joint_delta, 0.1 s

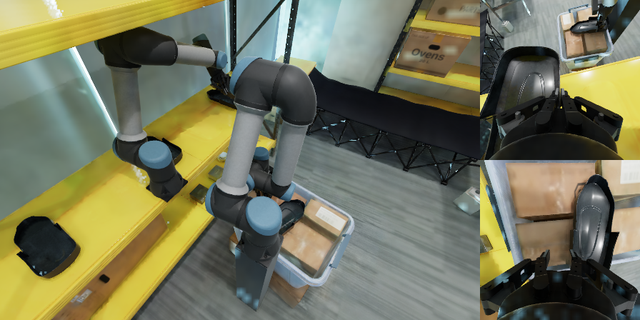R joints -176 -61 157 -183 -98 18, 249 -128 -99, -3 -13 -99, -24 -96 14, 40. L joints -175 -73 97 -113 -119 110, 576 315 200, 3 -49 -87, -97 21 -15, 4. Camera -351 -385 848, 58 38 -72, 54 -84 0

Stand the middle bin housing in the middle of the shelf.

R416558523411492430501 L500500500500500500496
